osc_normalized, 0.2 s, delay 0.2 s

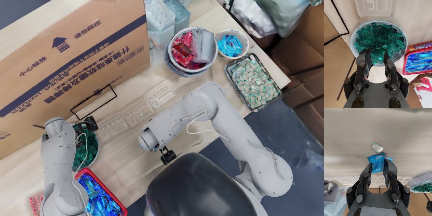R 329 -41 58, 0 0 -100, 0 100 0, 31. L 542 237 123, 0 0 -100, -99 12 0, 30. Camera 191 10 1306, 20 -15 -97, -59 -80 0

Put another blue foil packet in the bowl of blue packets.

[-0.005, -0.148, 0.032, 0.003, 0.008, -0.236, 0.67, -0.001, -0.005, -0.002, -0.007, 0.001, 0.003, 0.50]
